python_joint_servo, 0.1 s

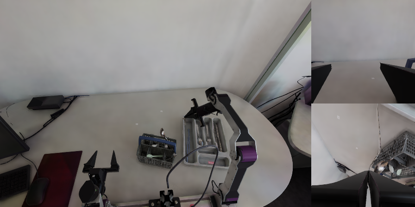R joints 0 110 103 -71 -50 77, 399 -169 249, 14 75 -65, -92 -15 -36, 3. L joints 4 0 2 -1 8 0, 236 284 224, 100 -6 3, -6 -100 -2, 87. Camera -56 38 906, 66 -4 -75, -8 -100 -2
right.servo_j([-0.001, 1.920, 1.794, -1.234, -0.867, 1.349])
right.gripper.move(0.003)
left.servo_j([0.072, 0.008, 0.035, -0.012, 0.143, 0.001])
left.gripper.move(0.087)

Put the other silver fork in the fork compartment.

right.servo_j([-0.038, 1.883, 1.723, -1.174, -0.788, 1.193])
right.gripper.move(0.000)
